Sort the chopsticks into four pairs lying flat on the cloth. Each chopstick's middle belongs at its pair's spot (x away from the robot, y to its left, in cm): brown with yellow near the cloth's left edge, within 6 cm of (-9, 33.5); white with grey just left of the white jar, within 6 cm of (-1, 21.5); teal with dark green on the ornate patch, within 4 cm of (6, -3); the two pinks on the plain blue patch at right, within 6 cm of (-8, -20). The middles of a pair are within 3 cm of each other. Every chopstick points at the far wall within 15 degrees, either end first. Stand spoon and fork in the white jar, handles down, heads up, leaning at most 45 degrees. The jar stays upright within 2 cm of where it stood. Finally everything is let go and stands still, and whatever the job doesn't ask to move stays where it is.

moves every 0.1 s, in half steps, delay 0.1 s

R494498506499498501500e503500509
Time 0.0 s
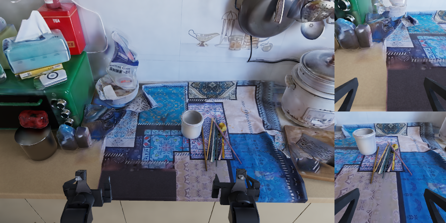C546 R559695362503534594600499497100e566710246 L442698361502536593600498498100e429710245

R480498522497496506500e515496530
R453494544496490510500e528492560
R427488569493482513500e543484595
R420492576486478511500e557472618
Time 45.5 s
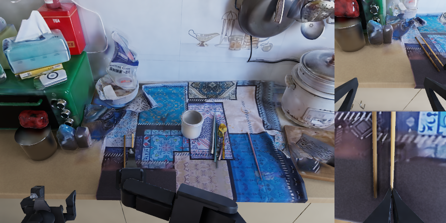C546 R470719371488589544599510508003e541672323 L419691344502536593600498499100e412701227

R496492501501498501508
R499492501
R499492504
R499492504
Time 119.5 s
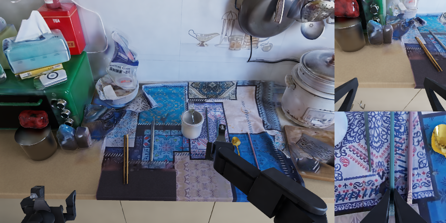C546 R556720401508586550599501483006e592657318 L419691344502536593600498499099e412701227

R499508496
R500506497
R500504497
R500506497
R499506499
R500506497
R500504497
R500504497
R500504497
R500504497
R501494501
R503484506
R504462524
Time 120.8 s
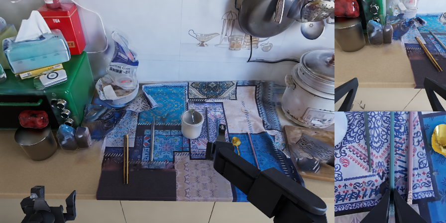C546 R556720401508587549599501483006e592657319 L419691344502536593600498499099e412701227

R505440542500496500494
R500442576501490499494
R491444605503484500494
R488466593503490500494
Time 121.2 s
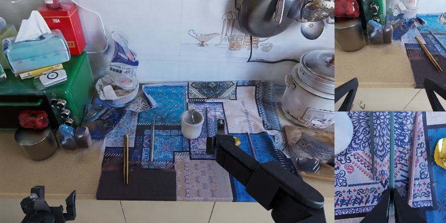C546 R555717407504589546600500491006e589653322 L419691344502536593600498499099e412701227

R500484571503498497494
R511498540
R511494526
R506482520
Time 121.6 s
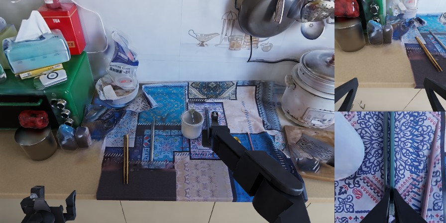C546 R552720417503589545600500495006e578651328 L419691344502536593600498499099e412701227

R504484516
R503482514
R501484513
R501486513
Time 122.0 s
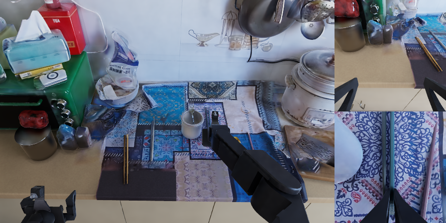C546 R553720418503589545600499494006e577650329 L419691344502536593600498499099e412701227

R501490513
R501492510
R501494507
R501494507501500501514
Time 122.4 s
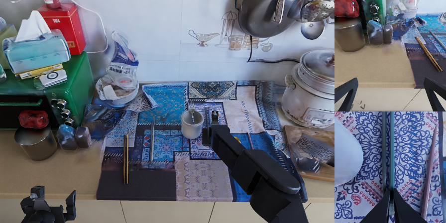C546 R553720418503589546600499494006e577650329 L419691344502536593600498499099e412701227

R501494507501500501510
R501494504501502501508
R496492504
R496492504
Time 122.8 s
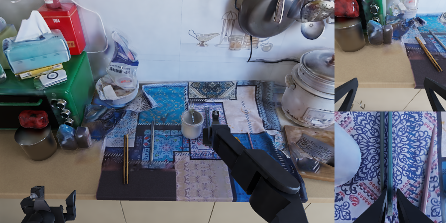C546 R553720419503589546600499494015e577650329 L419691344502536593600498499099e412701227

R496492504
R496492504
R496492504
R496492504
R496492504
R496492504
R496492504
R496492504
R496492504
R496478510
R497464514
R500438520503500500516
R503414525504498501516
R517414500510500501510
R534420472510506501500
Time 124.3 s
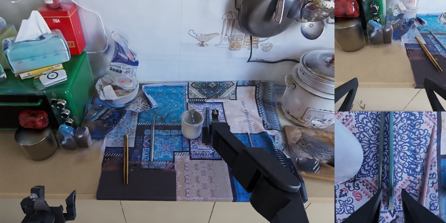C546 R552717418504590543600499494030e579649329 L419691344502536593600498499099e412701227

R560450441507514501500
R560472430506520500500
R522502451504508501500
R497510483506498503500
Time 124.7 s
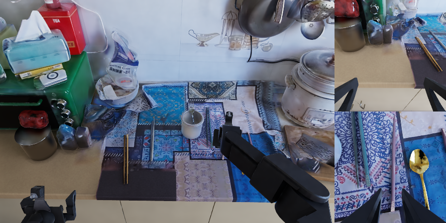C546 R563712406510590543598498481030e592649322 L419691344502536593600498499099e412701227

R501502504506500503500
R504496507
R504488510
R504484510
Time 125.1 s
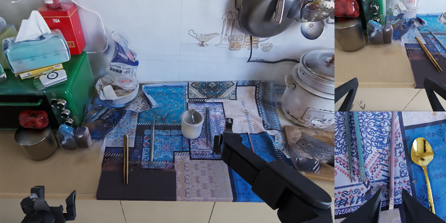C546 R563716404510589544598498481030e593652320 L419691344502536593600498499099e412701227

R500482511
R500480511
R499480510
R499482510
R499484507
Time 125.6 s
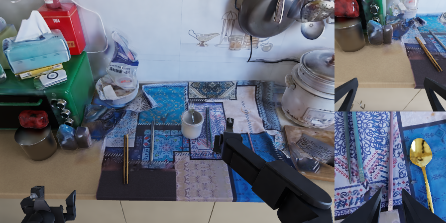C546 R564716404510589544598499481030e593652320 L419691344502536593600498499099e412701227

R499490504
R500490503
R499490504
R501492504
R501492504
R503494503
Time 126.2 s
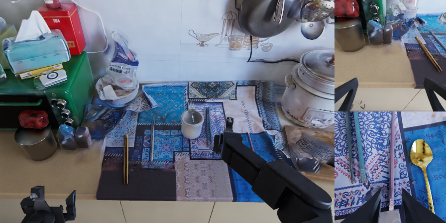C546 R563715405509589545598499481030e593652320 L419691344502536593600498499099e412701227

hold
hold
hold
R500506500
R503512500500502500500
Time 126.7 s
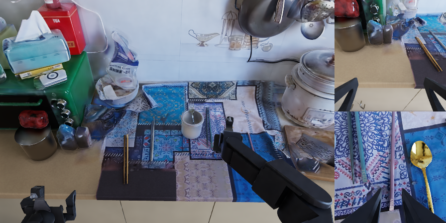C546 R563715405509589545598499481030e593652320 L419691344502536593600498499099e412701227

R504514499
R504520496
R504526496
R501526496
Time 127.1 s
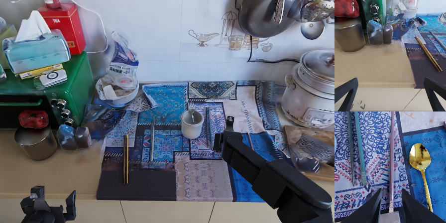C546 R564715406509588546598500481030e593652320 L419691344502536593600498499099e412701227

R499530493
R494534491
R494534489
R494538486
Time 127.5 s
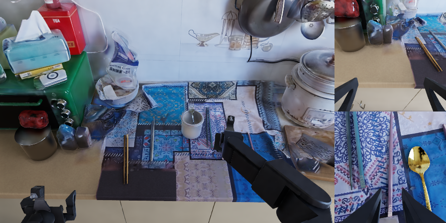C546 R564715407510588547598500480030e593652320 L419691344502536593600498499099e412701227

R496540487
R496542487
R496542487
R497540486
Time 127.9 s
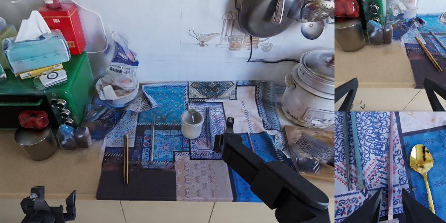C546 R564718407510588547598500480030e592653320 L419691344502536593600498499099e412701227

R496540487
R496540487
R494542486
R494542486
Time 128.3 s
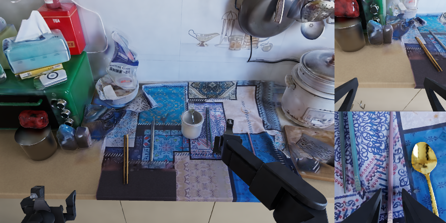C546 R564720407510588547598500480030e591654320 L419691344502536593600498499099e412701227

R496542484
R500500500500500500500
R500500500
hold
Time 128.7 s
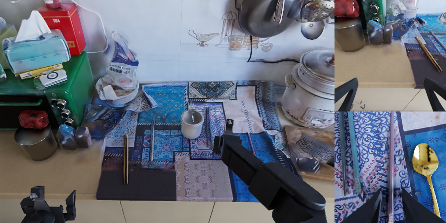C546 R564720408509587548598500480031e591654320 L419691344502536593600498499099e412701227

R501506499
R500510497
R500512497
R500512497500500500469
R501512496499500499469
R501514493497500500483
R501514493497500500495
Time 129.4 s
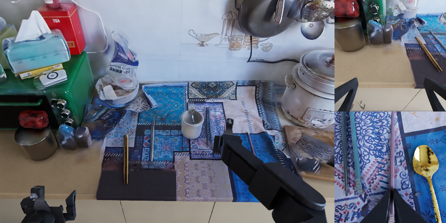C546 R564720408509587549598501481006e591654320 L419691344502536593600498499099e412701227

R501514493497502500495
R501510496499502499495
R500510497
R499508496
R499508496
R499508496
R499508496
R499508496
R499508496
R499508496
R499506496
R497506497
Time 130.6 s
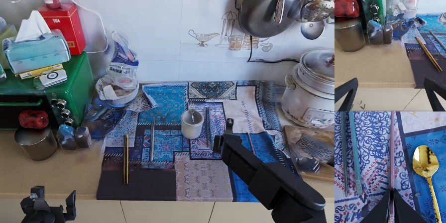C546 R564720409509587549598501480006e591654321 L419691344502536593600498499099e412701227

R497506497
R499494501
R501484507
R504454518
R508426531
R513420530
